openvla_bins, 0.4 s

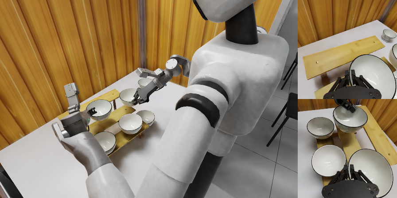R -73 16 830, -76 64 12, -48 -67 56, 7. L -274 54 755, -20 -13 97, 92 -35 15, 7. Camera 734, 0 -78 -62

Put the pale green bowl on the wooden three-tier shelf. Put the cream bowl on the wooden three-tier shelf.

102 138 112 127 123 124 0 100 146 112 128 124 125 0
